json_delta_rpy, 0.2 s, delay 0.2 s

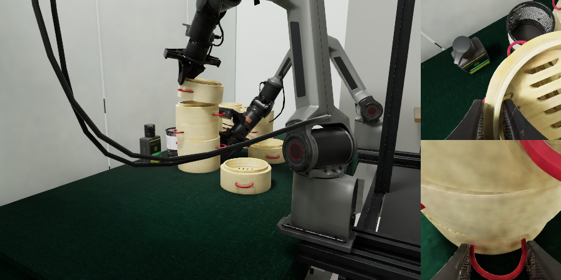R 389 -45 28, 31 71 -63, 91 -42 -2, 42. L 433 74 265, 56 -15 -82, -43 -89 -13, 14. Camera -106 773 289, 53 -82 -22, -84 -54 0

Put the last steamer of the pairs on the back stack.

{"right": {"grip": 0.00}, "left": {"position": {"x": 3.6, "y": -0.4, "z": -1.8}, "rotation": {"roll": 0.1, "pitch": 0.3, "yaw": 0.0}, "grip": 0.00}}
